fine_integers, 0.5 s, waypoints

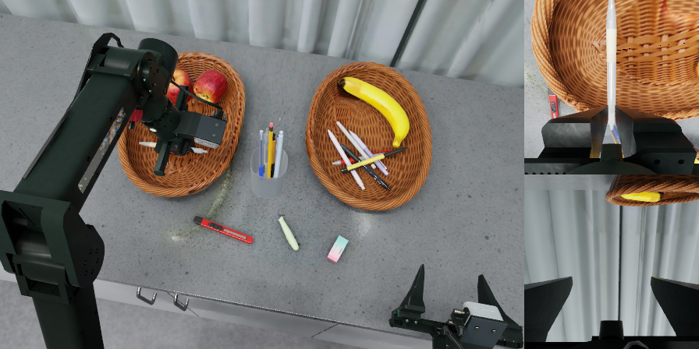R 245 -256 174, 100 -4 -6, 4 100 0, 84. L 442 193 110, 8 -24 -97, 99 -7 10, 8. Camera 93 10 775, 42 5 -90, 14 -99 1
24478,-25643,17425,359,16292,-351,8380,44163,19253,10973,21388,19633,-1573,778

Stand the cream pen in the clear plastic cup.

24479,-25652,17435,358,16291,-357,8380,42673,14652,16480,14256,19422,-2375,0
